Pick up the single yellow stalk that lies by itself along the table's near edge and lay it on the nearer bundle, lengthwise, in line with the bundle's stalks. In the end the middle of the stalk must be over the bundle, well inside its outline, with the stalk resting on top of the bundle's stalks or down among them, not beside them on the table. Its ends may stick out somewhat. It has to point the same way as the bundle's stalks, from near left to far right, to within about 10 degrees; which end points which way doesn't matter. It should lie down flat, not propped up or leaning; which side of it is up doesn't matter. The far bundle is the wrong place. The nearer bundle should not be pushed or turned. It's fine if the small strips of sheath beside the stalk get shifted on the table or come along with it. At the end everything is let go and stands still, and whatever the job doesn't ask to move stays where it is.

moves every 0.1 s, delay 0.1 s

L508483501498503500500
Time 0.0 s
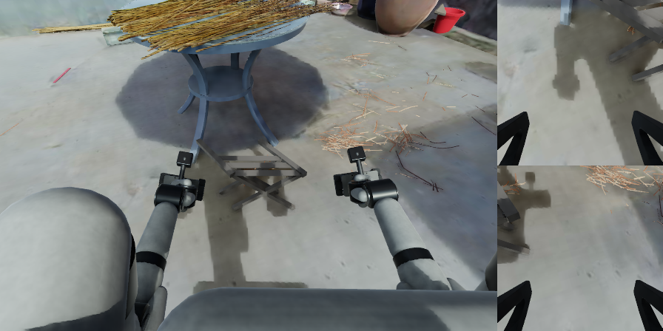C546 R587656384513566574598478502089e576602268 L447660382489569572598520496089e454603267

L514464503497507500500
L522449506496510500500
L521444507496510501500
L522443507496511501500
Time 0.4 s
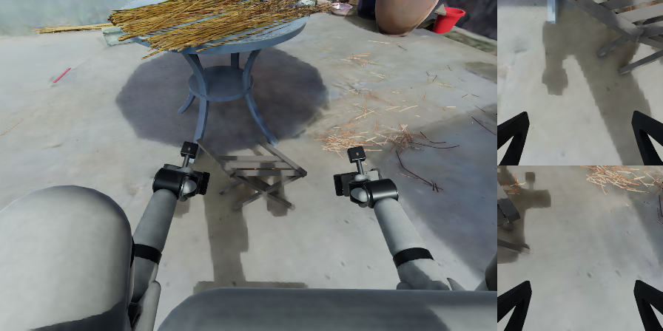C546 R587656384513566574598478502089e576602268 L453648381497574567597518485089e451601268

L522445506496511500500
L521445506496511501500
L522443506496511501500
L523442506496511501500
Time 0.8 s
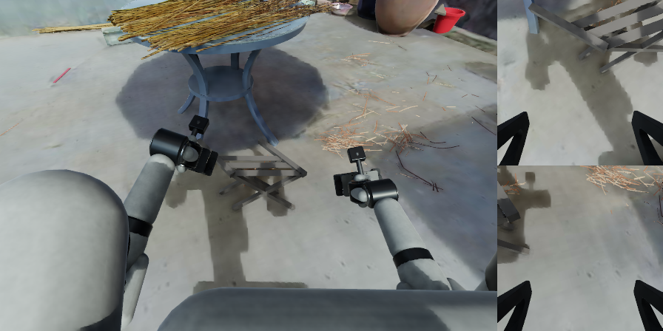C546 R587656384513566574598478502089e576602268 L463628382507580560594515469089e445594275

L522442506496510501500
L522443506496510501500
L522442506496511500500
L522442505496511500500
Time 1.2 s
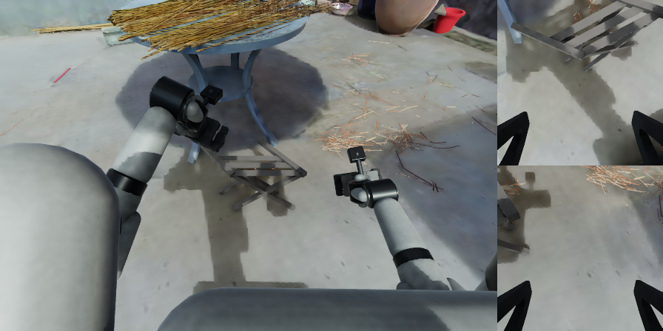C546 R587656384513566574598478502089e576602268 L474607383517584552588510454089e441581287

L520443505496510501500
L519445505495509502500
L515442507496508503500
L516439507497509502500
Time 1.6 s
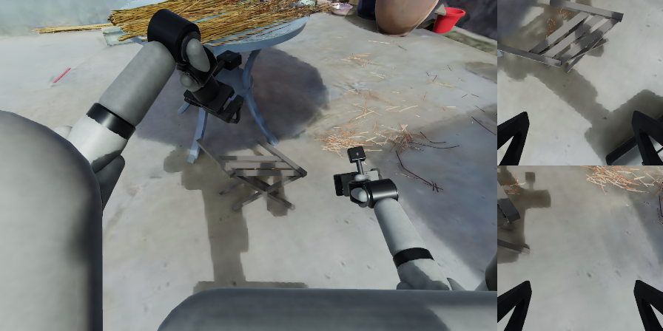C546 R587656384513566574598478502089e576602268 L485587383525588540580504440089e439559298

L520441505496510501500
L520441505497509501500
L521438507498509500500
L512458506501506500500e514445496
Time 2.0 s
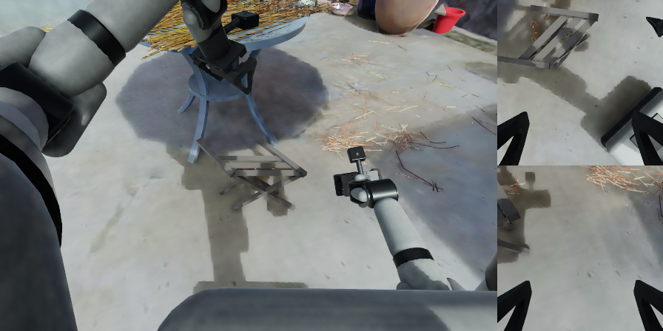C546 R587656384513566574598478502089e576602268 L493567384530591528571498430089e441533303

L503478505503502501500e505474496
L496496503
L493501503
L497500501
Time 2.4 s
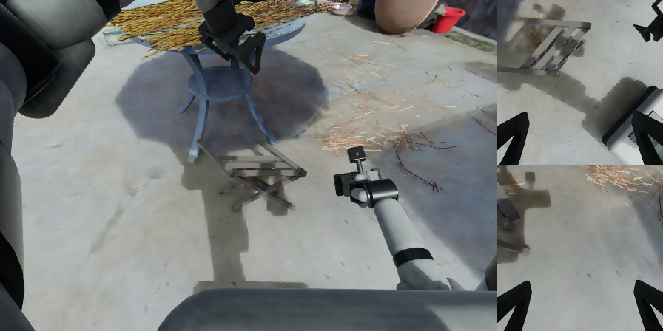C546 R587656384513566574598478502089e576602268 L496558385531591528568499426089e445521303

L497500501
L497500501
L497499501
L498499501
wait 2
